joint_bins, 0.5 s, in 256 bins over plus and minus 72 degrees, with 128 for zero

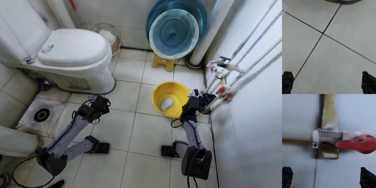R joints -8 61 31 27 56 -91, 277 -467 272, 43 -90 -3, 6 0 100, 79. L joints -27 57 53 -63 -26 -45, 224 253 177, 51 23 -83, 39 -92 -1, 80. Camera -123 -41 972, 52 2 -86, 4 -100 1

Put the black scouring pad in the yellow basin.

118 116 123 122 112 128 216 160 120 125 129 134 141 205
